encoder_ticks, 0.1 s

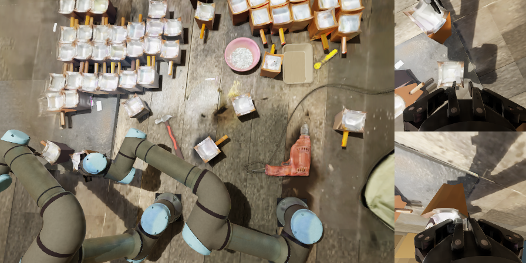R joints 155 -31 42 -137 -66 -32, 201 677 165, -15 65 -74, -97 -26 -3, 11. L joints 146 -68 82 -105 -91 -3, 252 908 197, 1 0 -100, -86 50 -1, 36. Camera 294 0 1180, 8 13 -99, 1 -99 -13
3807,1699,2521,490,1298,1680,11,3706,1276,2977,859,1013,2011,36

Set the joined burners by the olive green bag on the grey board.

3807,1700,2524,487,1297,1683,0,3706,1276,2977,859,1013,2011,35
